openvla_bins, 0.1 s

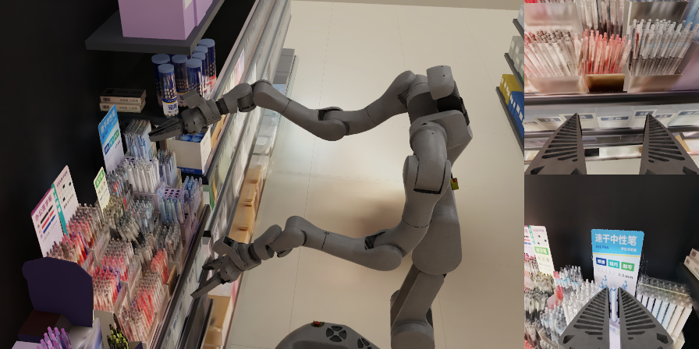R -368 -130 1950, -92 40 -3, -27 -56 79, 16. L -204 351 1897, -75 46 48, 19 -55 81, 119. Base. Camera 1385, 0 -83 -56

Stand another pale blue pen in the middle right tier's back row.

122 127 126 129 126 126 29 128 128 128 128 128 128 252 128 128 128
